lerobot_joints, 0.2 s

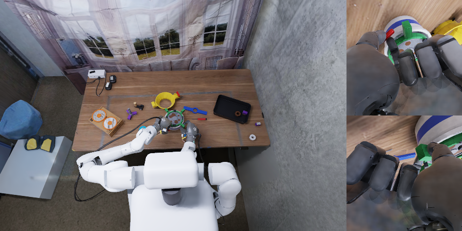R joints -85 -8 -31 -129 -58 -51 -7, 424 -90 90, 44 38 -82, -67 74 -1, 13, tips -45 -155 228, -46 -176 229, -17 -148 130, 6 -146 128, 25 -145 122. L joints 33 58 66 -141 55 34 -37, 385 17 113, 5 9 -99, 96 -30 2, 4, tips -71 158 214, -73 170 215, -37 148 124, -17 150 123, 3 155 118. Camera -130 -5 1335, 46 -2 -89, -5 -100 -1
{"right_j1.pos": -85.5, "right_j2.pos": -7.9, "right_j3.pos": -31.3, "right_j4.pos": -129.3, "right_j5.pos": -58.2, "right_j6.pos": -51.0, "right_j7.pos": -6.5, "right_grip.pos": 13, "right_thumb_x.pos": -45.5, "right_thumb_y.pos": -155.3, "right_thumb_z.pos": 227.8, "right_index_x.pos": -45.5, "right_index_y.pos": -175.6, "right_index_z.pos": 229.2, "right_middle_x.pos": -17.3, "right_middle_y.pos": -147.6, "right_middle_z.pos": 129.9, "right_ring_x.pos": 6.2, "right_ring_y.pos": -146.4, "right_ring_z.pos": 127.8, "right_little_x.pos": 25.0, "right_little_y.pos": -145.1, "right_little_z.pos": 122.1, "left_j1.pos": 32.6, "left_j2.pos": 57.7, "left_j3.pos": 66.0, "left_j4.pos": -141.1, "left_j5.pos": 55.0, "left_j6.pos": 33.5, "left_j7.pos": -36.6, "left_grip.pos": 5, "left_thumb_x.pos": -71.1, "left_thumb_y.pos": 157.9, "left_thumb_z.pos": 214.4, "left_index_x.pos": -73.5, "left_index_y.pos": 170.3, "left_index_z.pos": 215.1, "left_middle_x.pos": -36.6, "left_middle_y.pos": 148.2, "left_middle_z.pos": 124.4, "left_ring_x.pos": -17.0, "left_ring_y.pos": 150.2, "left_ring_z.pos": 123.4, "left_little_x.pos": 2.7, "left_little_y.pos": 154.8, "left_little_z.pos": 118.0}

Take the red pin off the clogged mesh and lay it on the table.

{"right_j1.pos": -85.5, "right_j2.pos": -7.9, "right_j3.pos": -31.3, "right_j4.pos": -129.3, "right_j5.pos": -58.2, "right_j6.pos": -51.0, "right_j7.pos": -6.5, "right_grip.pos": 0, "right_thumb_x.pos": -45.6, "right_thumb_y.pos": -155.1, "right_thumb_z.pos": 227.9, "right_index_x.pos": -45.4, "right_index_y.pos": -175.3, "right_index_z.pos": 229.1, "right_middle_x.pos": -17.3, "right_middle_y.pos": -147.6, "right_middle_z.pos": 129.8, "right_ring_x.pos": 6.2, "right_ring_y.pos": -146.3, "right_ring_z.pos": 127.9, "right_little_x.pos": 25.0, "right_little_y.pos": -145.1, "right_little_z.pos": 122.1, "left_j1.pos": 36.5, "left_j2.pos": 56.7, "left_j3.pos": 68.6, "left_j4.pos": -139.6, "left_j5.pos": 58.0, "left_j6.pos": 36.5, "left_j7.pos": -34.0, "left_grip.pos": 0, "left_thumb_x.pos": -71.2, "left_thumb_y.pos": 157.8, "left_thumb_z.pos": 214.4, "left_index_x.pos": -73.5, "left_index_y.pos": 170.3, "left_index_z.pos": 215.1, "left_middle_x.pos": -36.6, "left_middle_y.pos": 148.2, "left_middle_z.pos": 124.5, "left_ring_x.pos": -17.0, "left_ring_y.pos": 150.2, "left_ring_z.pos": 123.4, "left_little_x.pos": 2.7, "left_little_y.pos": 154.8, "left_little_z.pos": 118.0}
